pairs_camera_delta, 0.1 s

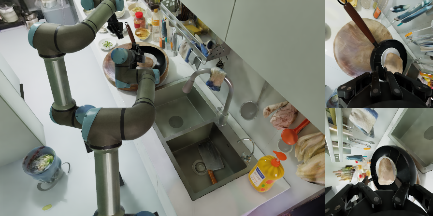R -148 -308 1351, 19 -19 96, -16 96 23, 87. L -272 -464 1445, 37 72 58, 80 8 -60, 20. Camera 1334, 0 -62 -79

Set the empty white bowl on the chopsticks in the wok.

R: position x=-2 y=-9 z=-14 rotation rx=+0.2 ry=-0.1 rz=+0.0 grip=+1 | L: position x=+0 y=+0 z=+0 grip=-1
